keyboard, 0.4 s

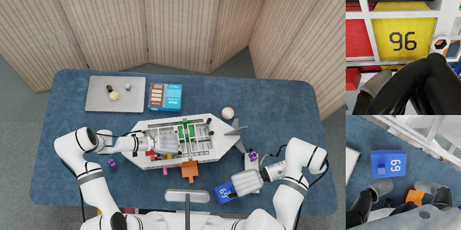R 256 1136 168, -23 97 -11, -87 -26 -41, 33, tips 3 96 124, -8 127 146, -14 80 85, -30 80 74, -46 82 67. L -4 1187 322, 10 94 -33, 99 -6 13, 35, tips 9 94 125, 27 125 146, 22 86 74, 40 82 70, 57 84 61. Camera 1337, 1 92 40, 100 -1 0

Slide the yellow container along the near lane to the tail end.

R> s1 z7 L> d1 s1 x1
